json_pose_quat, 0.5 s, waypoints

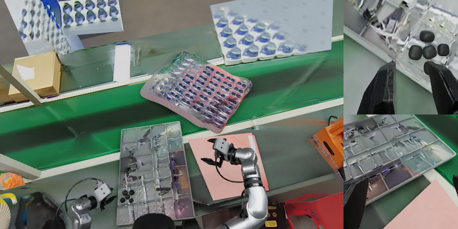R 346 -196 212, 37 78 -50, 90 -44 -1, 80. L 217 217 103, 38 -56 -74, -84 -55 -1, 30. Camera 63 -43 1138, 45 -2 -90, -7 -100 -1
{"right": {"position": [0.346, -0.196, 0.212], "rotation": [0.268, -0.736, -0.459, -0.420], "gripper": 0.080}, "left": {"position": [0.217, 0.217, 0.103], "rotation": [0.167, 0.819, -0.446, 0.322], "gripper": 0.030}}

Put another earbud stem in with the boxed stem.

{"left": {"position": [0.218, 0.220, 0.109], "rotation": [0.169, 0.811, -0.449, 0.334], "gripper": 0.029}}
